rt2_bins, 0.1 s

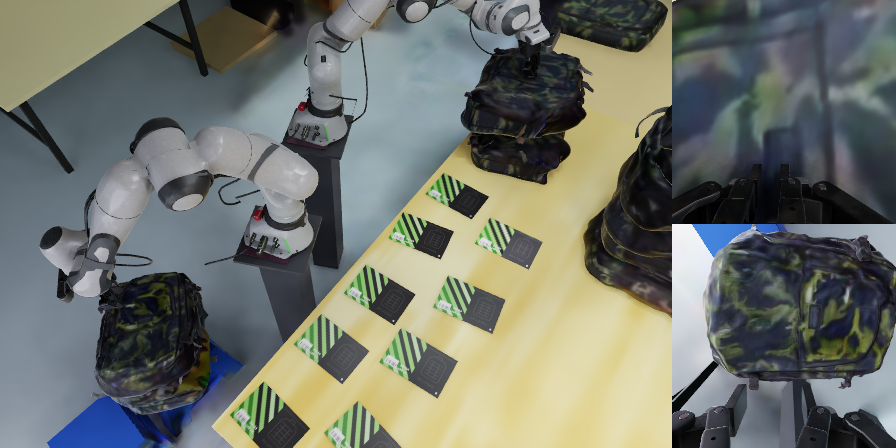R -468 -574 136, 9 5 -99, -48 88 0, 49. L 716 540 283, 34 -12 -93, -29 -96 1, 17. Camera 411 -1104 1517, -17 56 -81, 97 24 -4

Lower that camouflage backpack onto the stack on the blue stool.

0 128 128 128 128 128 128 114 128 128 128 128 128 128 255
